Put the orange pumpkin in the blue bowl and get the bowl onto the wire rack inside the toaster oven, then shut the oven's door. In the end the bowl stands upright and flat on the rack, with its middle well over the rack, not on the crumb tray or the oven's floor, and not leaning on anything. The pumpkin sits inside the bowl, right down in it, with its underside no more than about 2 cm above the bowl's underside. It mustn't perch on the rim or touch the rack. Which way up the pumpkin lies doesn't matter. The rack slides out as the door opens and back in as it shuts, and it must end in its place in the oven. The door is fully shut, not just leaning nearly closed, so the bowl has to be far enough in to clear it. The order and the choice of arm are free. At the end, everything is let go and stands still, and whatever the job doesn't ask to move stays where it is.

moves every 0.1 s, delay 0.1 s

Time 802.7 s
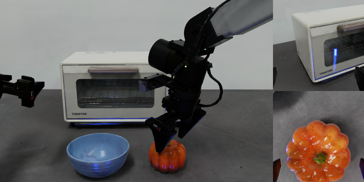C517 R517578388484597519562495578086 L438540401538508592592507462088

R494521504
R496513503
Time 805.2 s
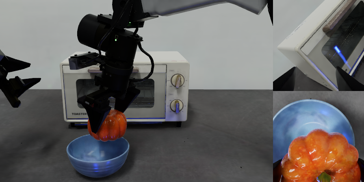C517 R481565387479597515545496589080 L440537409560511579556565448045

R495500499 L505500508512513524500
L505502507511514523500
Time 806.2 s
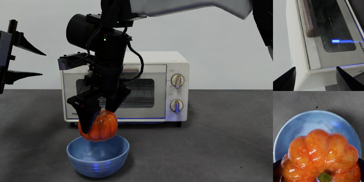C517 R478565386480597515543495590080 L442534418572536560475593473045

L499505497500502503500
L500504498
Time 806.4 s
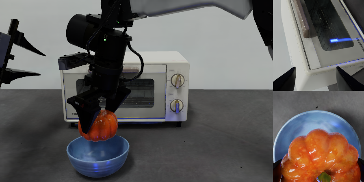C517 R478565386480597515543495590080 L441534418571539558469592477045

L500504498
L501504498
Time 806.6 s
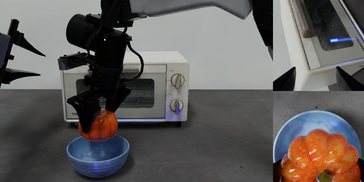C517 R478565386480597515543495590080 L441534418571539558469592477045

L501504498
L500503499
hold
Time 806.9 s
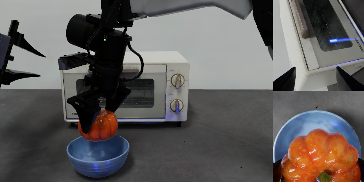C517 R478565386480597515543495590080 L441535418571539558469592476045

hold
hold
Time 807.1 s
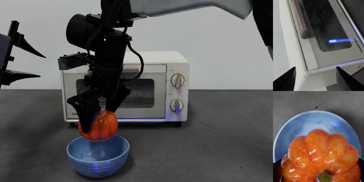C517 R478565386480597515543495590080 L441535418572539558469592476045

hold
R499511499
R499523498
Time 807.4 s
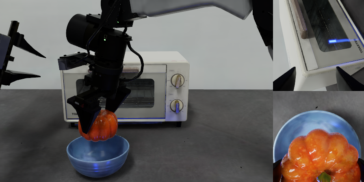C517 R478566386480597515543495590080 L441535418572539558469592475045

R499532498
R497533498
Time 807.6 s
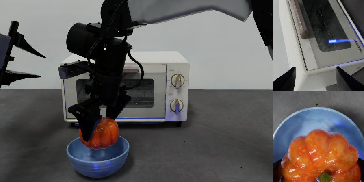C517 R479571386481597514543495590080 L441535418572539558469592475045

R496526500
R496519500
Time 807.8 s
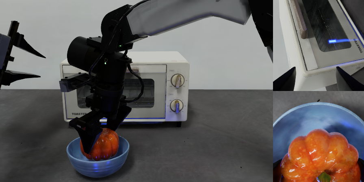C517 R479577385481597514543495590080 L441535418572539558469592475045

R498514501
R499514501
